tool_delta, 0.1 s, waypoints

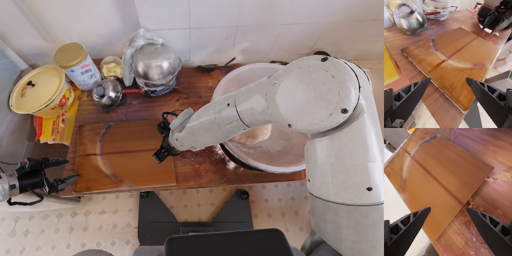R -97 713 237, -40 91 7, 64 23 74, 81. L -444 717 171, 55 71 43, 73 -17 -66, 81. Camera 784, 0 90 43, 100 0 0

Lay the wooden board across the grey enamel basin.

R486508536500500500501 L473492525500500500501
